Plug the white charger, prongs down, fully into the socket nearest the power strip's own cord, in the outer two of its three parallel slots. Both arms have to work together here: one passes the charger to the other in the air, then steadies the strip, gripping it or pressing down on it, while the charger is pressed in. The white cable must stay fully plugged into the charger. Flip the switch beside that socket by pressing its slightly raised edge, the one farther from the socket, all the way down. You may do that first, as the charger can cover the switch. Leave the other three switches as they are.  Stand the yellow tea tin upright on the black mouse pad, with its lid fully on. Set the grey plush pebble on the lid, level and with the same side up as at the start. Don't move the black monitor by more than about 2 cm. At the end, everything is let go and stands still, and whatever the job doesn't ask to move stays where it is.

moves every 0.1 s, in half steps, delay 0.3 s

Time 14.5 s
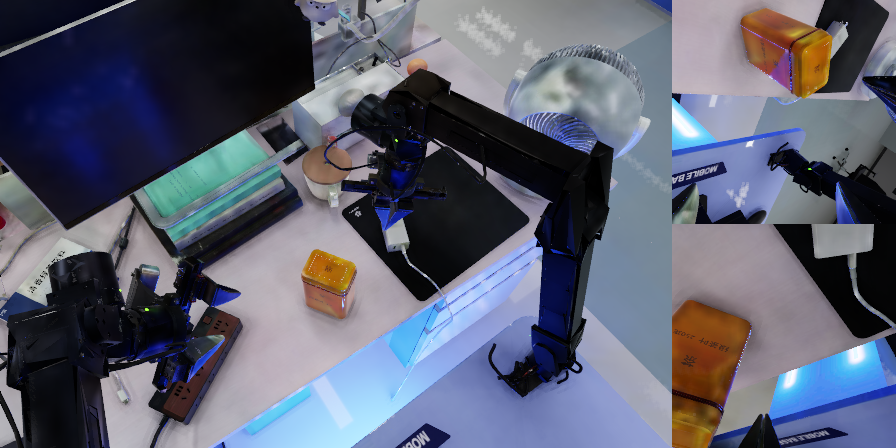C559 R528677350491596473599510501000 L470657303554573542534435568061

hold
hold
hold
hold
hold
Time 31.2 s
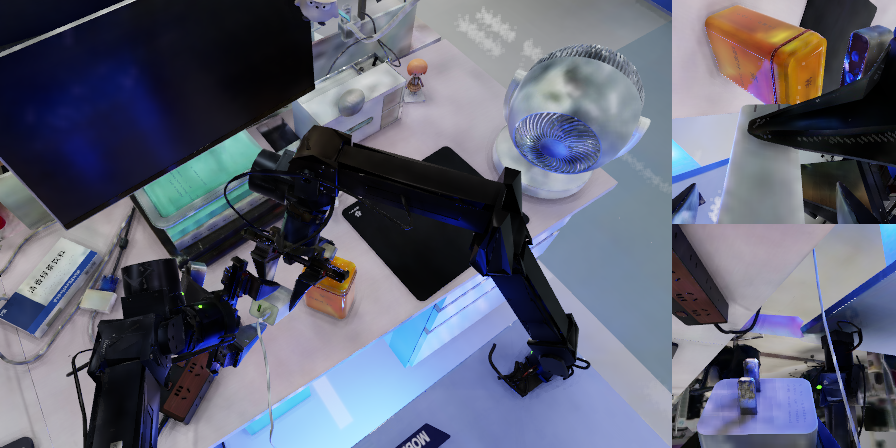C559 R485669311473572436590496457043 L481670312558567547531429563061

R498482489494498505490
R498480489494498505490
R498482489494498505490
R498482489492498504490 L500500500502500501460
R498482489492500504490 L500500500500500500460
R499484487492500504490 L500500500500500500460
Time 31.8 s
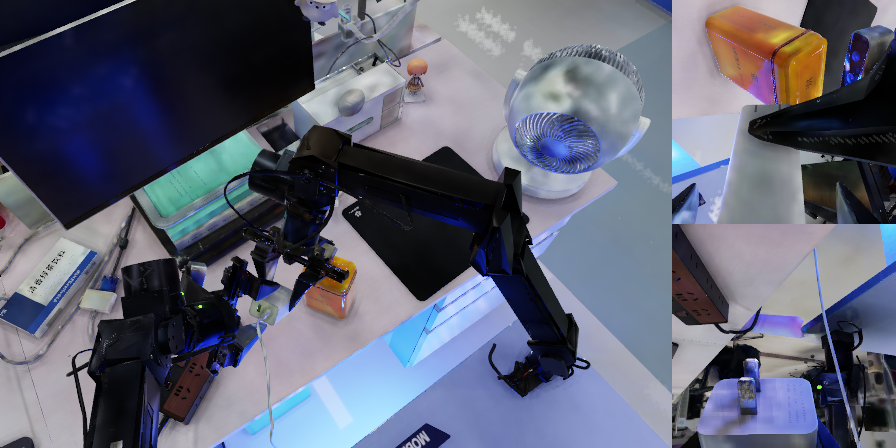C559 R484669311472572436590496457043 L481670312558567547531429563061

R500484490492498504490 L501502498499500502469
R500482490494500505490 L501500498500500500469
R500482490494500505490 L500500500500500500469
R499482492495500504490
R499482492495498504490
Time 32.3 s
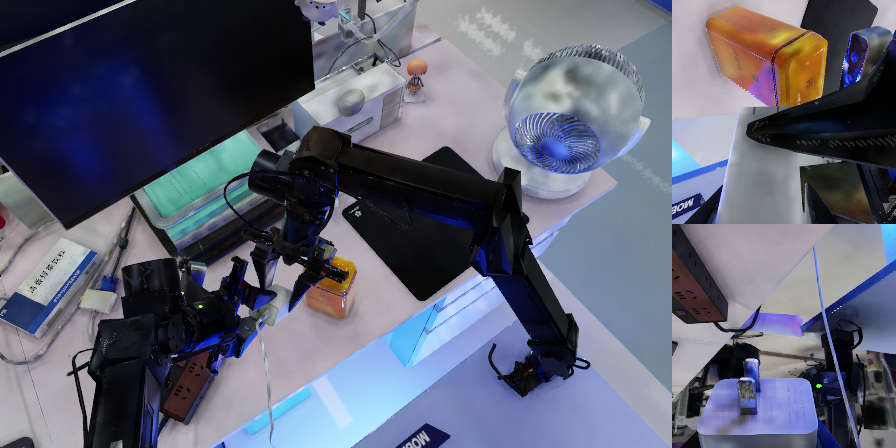C559 R484669311472571435590497457043 L481670312557567547531429563031

R500482490493498503490
R500484490492498504490
R500484490492500504490
R498484489492500504490
R500484490492500504490
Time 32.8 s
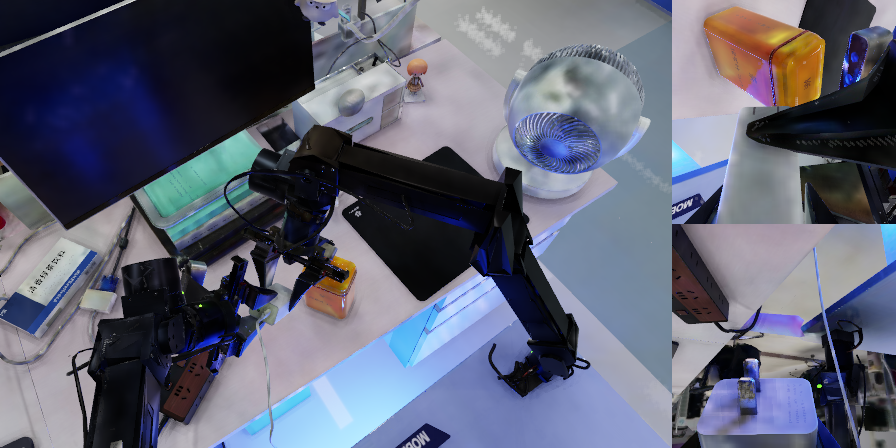C559 R484669311472571436590497457043 L481670312557567548531428563031

R500482490495498504490
R500482490495498504490
R500482490495500504490
R500484490492500504490
R500484490494498505490
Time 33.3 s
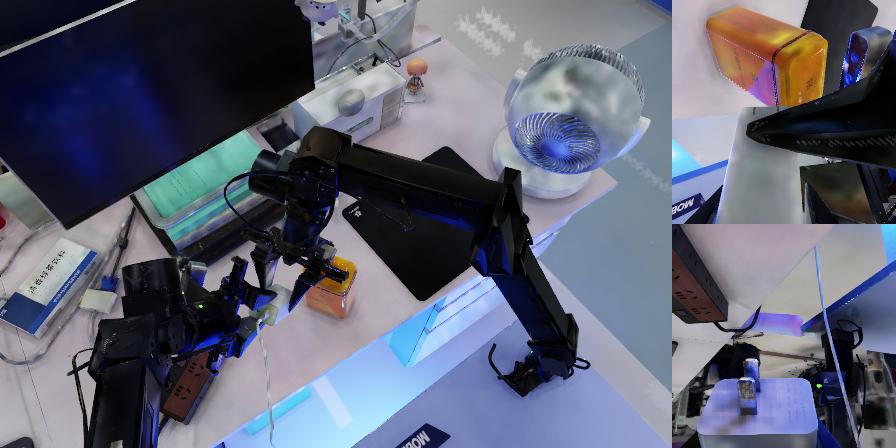C559 R484669311472571435590497457043 L481670312557567547531429563031

R500482490494498505490
R500482490495500504490
R500482490493500503490
R500482490495498504490
R500482490495498504490
R500482490494498505490
R500482490492500504490
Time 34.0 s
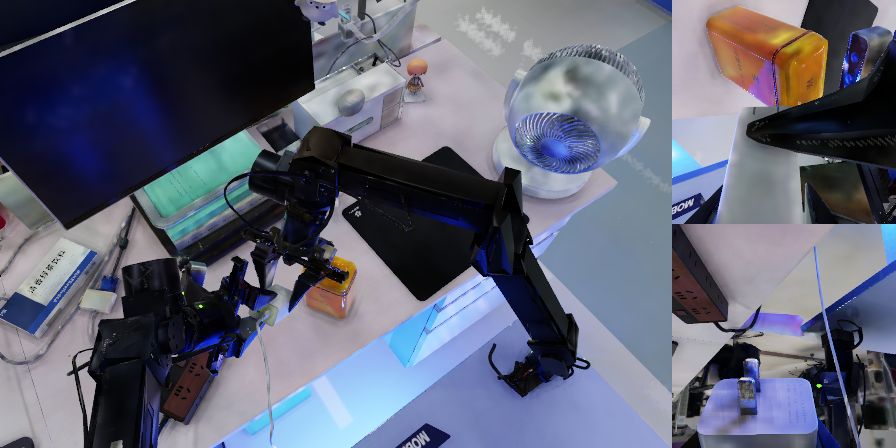C559 R484669311472571435590496457043 L481670312557567547531429563031

R498484489492500504490
R499482492492498504490
R499482492494498505490
R500482490494500505490
R500482490494500505490
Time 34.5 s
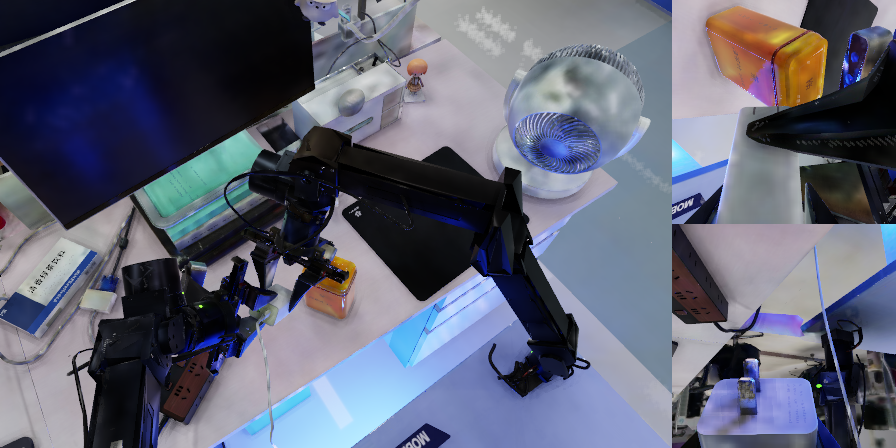C559 R484669311472571435590496457043 L481670312557567547531429563031

R499482492495500504490
R499482492495498504490
R500482490495498504490
R500482490492498504490
R500482490492500504490
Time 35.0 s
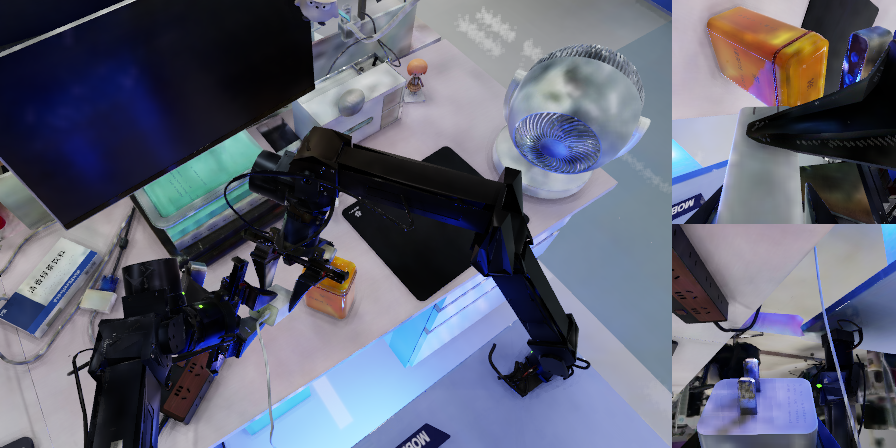C559 R484669311472571435590497457043 L481670312557567547531429563031

R500482490492500504490
R500484490492500504490
R500482490494498505516
R499482492495498504516
R500482493495500504514
R500488493 L504494501
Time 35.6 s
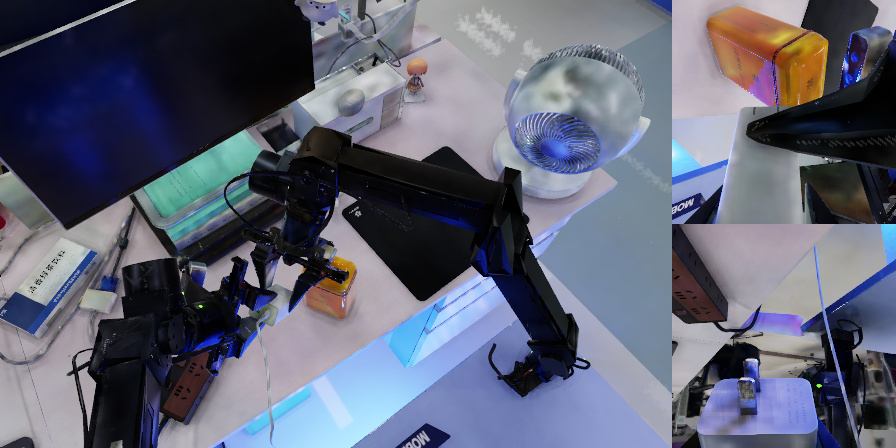C559 R484669311472571435590497457043 L481670312557567547531429563031

R500490493 L504494501
R500486493 L503494502
R500488493 L503494502
R500488493 L504494501
R500488493 L504494501
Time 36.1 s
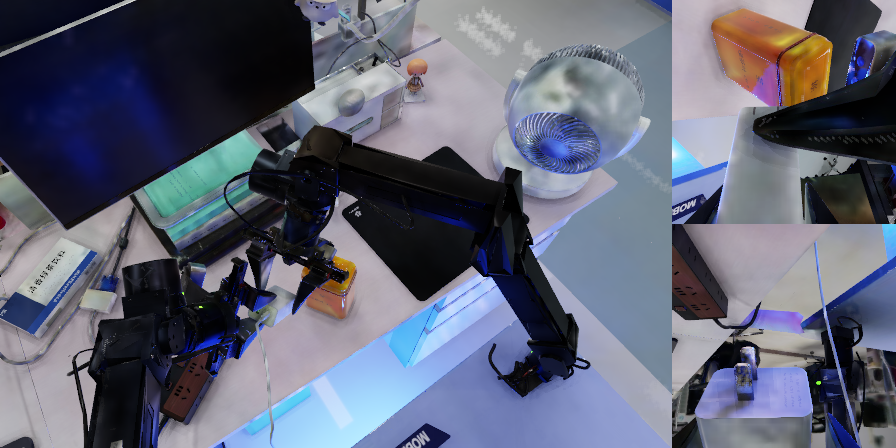C559 R484668310472570435590497458057 L481670312556568547532430564031

R507470510499500509500 L504494501
R514454525501500516500 L503494502
R516444543506498516500 L504494501
R513444551508498513500 L504496501
R495480531513498507500 L487504493493502503490
R479520509516498499500 L470510483485500507490
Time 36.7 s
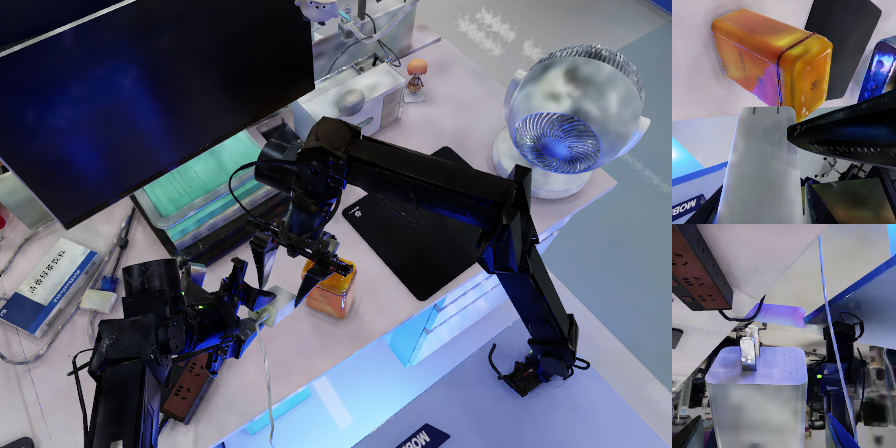C559 R486663314468569436590502457057 L481670312556568547532430564031

R464536496517498497500 L438528466469498515490
R461534496517498497500 L415542451456498520490
R460532501520500507500 L401552439445498525490
R460534501524502515500 L400552433442500525490
R457528501526502521500 L406548432445500525490
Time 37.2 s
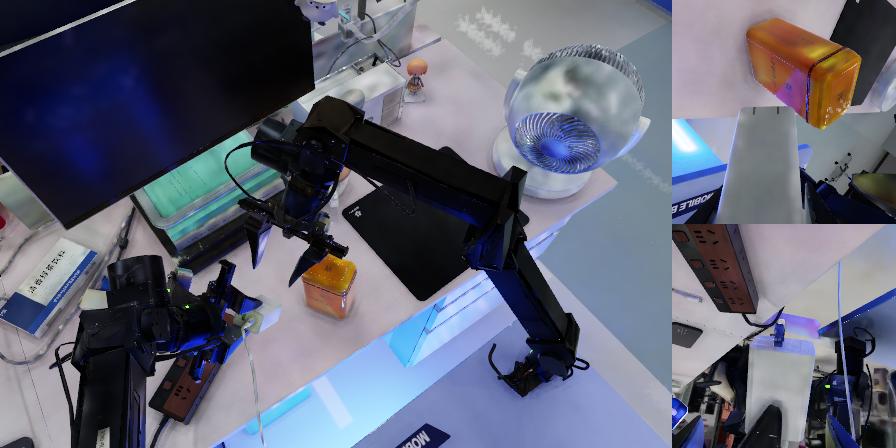C559 R482662319466575443591511459057 L473673308552576538534440573031

R453518501527502527500 L409546435446500523490
R454520502525502523500 L422540441453500521490
R453524503523504516500 L431534448457500518490
R459526502520504507500 L452532461469500512490
R464530502518504498500 L468534469477500508490
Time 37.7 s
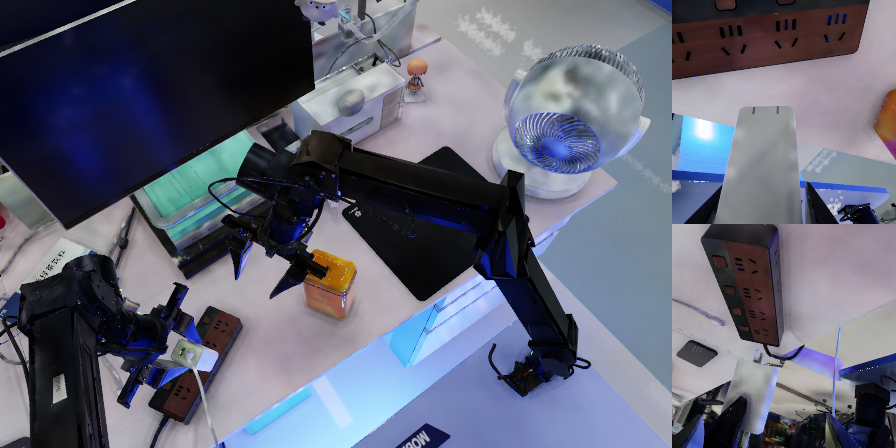C559 R474672318458580457589526463057 L449683294535593504539481590031

R470542501517502493500 L484530481488502503490
R474544501516502492500 L494528488492502501490
R482546502515502489500 L499516492
R487546501517502487500 L499506492
R491548499517500487500 L500500490
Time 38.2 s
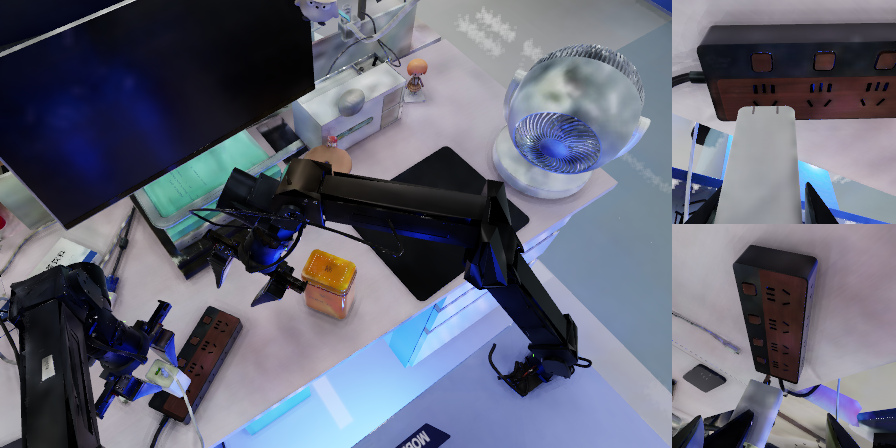C559 R466680317456584469588533466057 L440690288528595488539500592031

R493548500517500490500 L500500490
R493540503515500493500 L500500490
R493530503512500497500 L500500490
R495518504508500499500 L500500490
R496508502 L500500490
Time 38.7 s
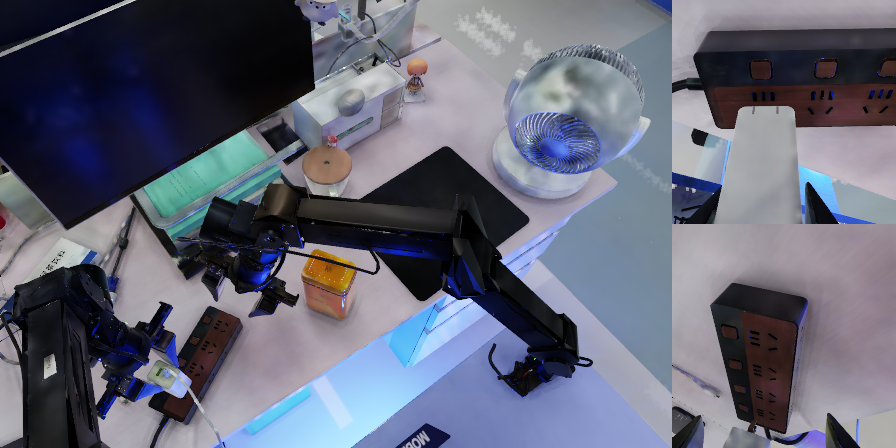C559 R464691317464591479591529469057 L440691288528595488539500592031

R496502502 L501500491
R496502502 L502500494
R497504500
hold
hold
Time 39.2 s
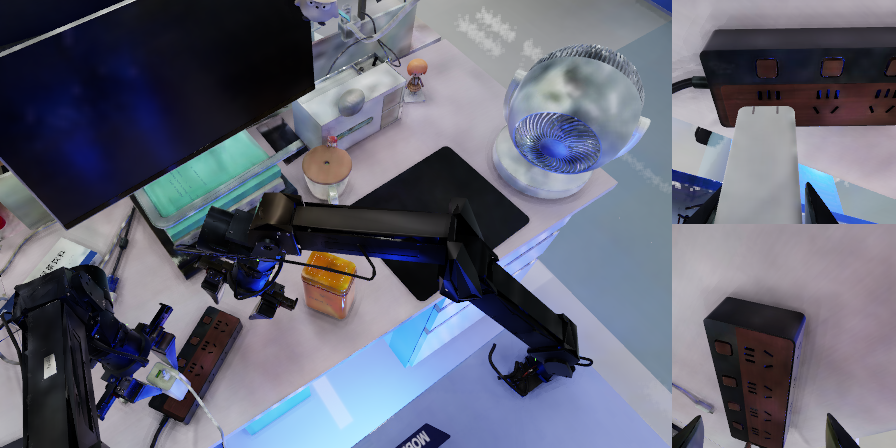C559 R463694317465592483591529470057 L440691287528595487540501592031

hold
hold
hold
hold
hold
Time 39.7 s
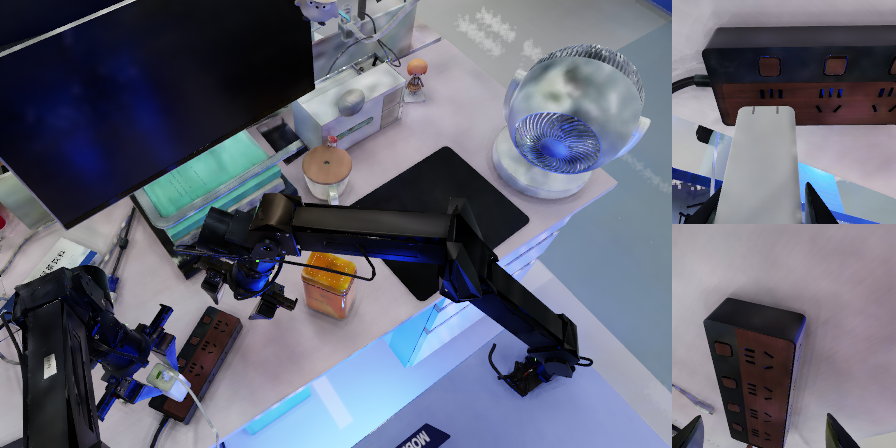C559 R463694317465592483591529470057 L440691287528595486540502592031

hold
hold
hold
hold
hold
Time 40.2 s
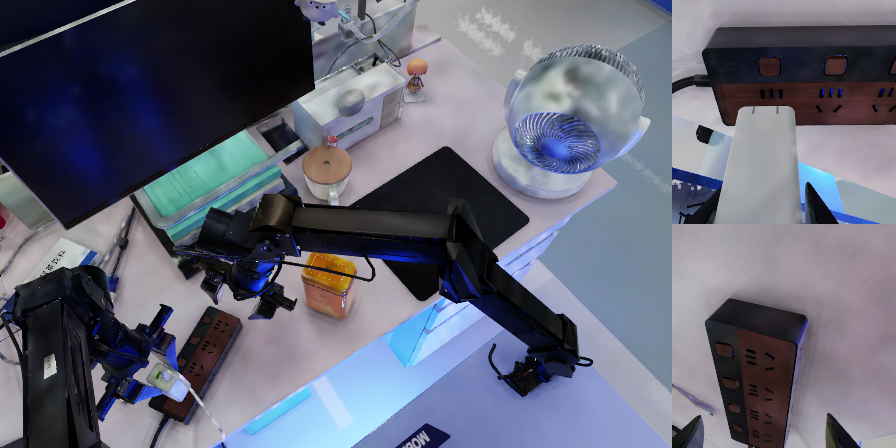C559 R463694317465592483591529471057 L440691287528595486540502592031

hold
hold
hold
hold
hold
